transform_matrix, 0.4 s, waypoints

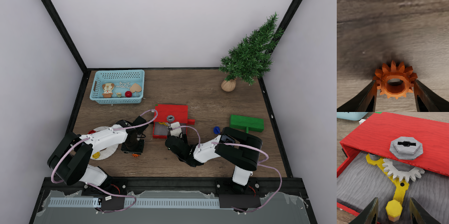R 260 -8 51, 84 28 -48, 31 -95 -1, 33. L 169 179 22, 0 0 -100, -11 -99 0, 39. Camera -168 -8 952, 52 2 -85, 0 -100 -2
right matrix: 0.454 0.311 0.835 0.260 0.143 -0.950 0.276 -0.008 0.879 -0.006 -0.476 0.051; gripper: 0.033
left matrix: 0.994 -0.111 -0.001 0.169 -0.111 -0.994 -0.002 0.179 -0.001 0.003 -1.000 0.022; gripper: 0.039

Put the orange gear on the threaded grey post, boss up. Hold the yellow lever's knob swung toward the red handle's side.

right matrix: 0.458 0.308 0.834 0.260 0.151 -0.951 0.269 -0.008 0.876 0.003 -0.482 0.051; gripper: 0.023
left matrix: 0.994 -0.108 -0.006 0.169 -0.108 -0.994 -0.004 0.178 -0.006 0.005 -1.000 0.022; gripper: 0.029
